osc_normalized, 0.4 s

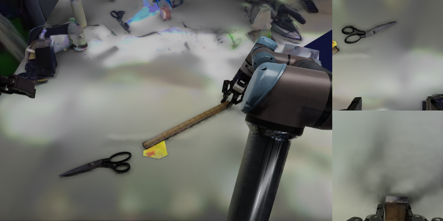R 685 -282 17, -24 37 -90, -84 -54 0, 31. L 368 358 420, 46 -1 -89, 2 100 -1, 88. Camera -11 -18 842, 62 1 -79, 2 -100 0

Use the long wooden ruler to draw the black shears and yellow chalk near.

[-0.120, -0.062, -0.001, -0.010, -0.009, 0.028, 0.99, 0.000, 0.000, 0.000, 0.000, 0.000, 0.000, -1.00]
